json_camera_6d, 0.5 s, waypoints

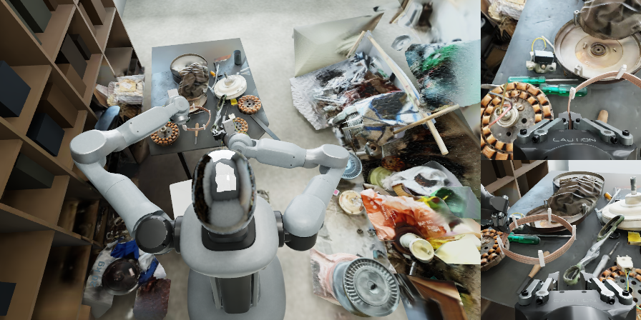R -114 -151 1282, -38 -33 86, 89 -37 25, 32. L -296 -196 1331, -16 3 99, 94 -29 17, 3. Camera 1177, 0 -48 -88
{"right": {"position": [-0.114, -0.151, 1.282], "rotation": [-0.240, -0.867, -0.437, 0.894, -0.373, 0.249], "gripper": 0.032}, "left": {"position": [-0.296, -0.196, 1.331], "rotation": [-0.291, -0.957, -0.016, 0.943, -0.289, 0.166], "gripper": 0.003}}

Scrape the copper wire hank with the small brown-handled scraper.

{"right": {"position": [-0.218, -0.147, 1.348], "rotation": [-0.022, -0.906, -0.423, 0.980, -0.104, 0.172], "gripper": 0.032}, "left": {"position": [-0.327, -0.253, 1.352], "rotation": [0.067, -0.997, -0.027, 0.997, 0.068, -0.042], "gripper": 0.000}}
